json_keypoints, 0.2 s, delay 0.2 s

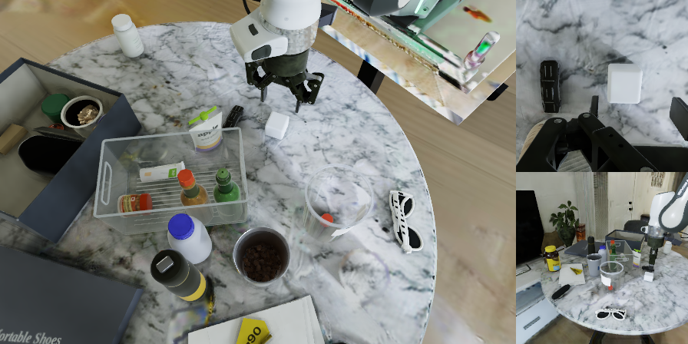R 423 48 97, -2 -2 -100, -45 89 -1, 71. Camera 743 343 630, -30 -34 -89, -75 66 0
{"arm": {"points": [424.9, 51.1, 217.1, 443.4, 7.9, 97.7, 402.6, 89.0, 96.6]}}

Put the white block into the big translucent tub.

{"arm": {"points": [427.1, 48.9, 207.1, 447.7, 8.5, 87.3, 406.5, 88.6, 87.0]}}
